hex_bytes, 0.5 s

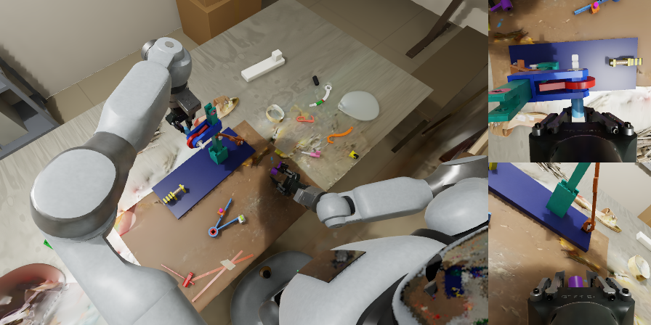R 114 902 392, -51 54 67, 44 -51 74, 35. L -189 706 459, -6 100 7, -74 0 -67, 20. Camera 960, 0 90 44, 100 0 0

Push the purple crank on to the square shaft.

7217FF7F67DF79B6ECA9E800800800800800800FFF
